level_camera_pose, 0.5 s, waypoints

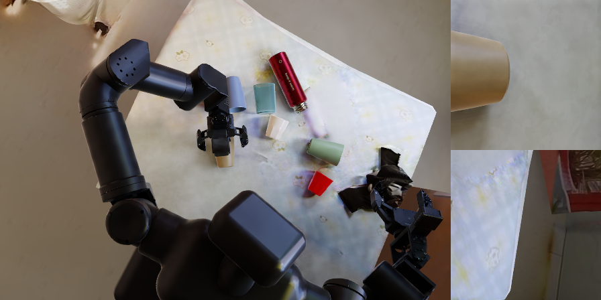R 482 1156 -11, 15 59 79, 98 3 -21, 82. L -2 1344 87, 7 88 -47, -100 3 -10, 82. Camera 1366, 0 100 7, 100 0 0
R620789247515559579598503479082 L499836272507588453400503490082

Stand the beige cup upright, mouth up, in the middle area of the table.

L499836272507588453400503491043
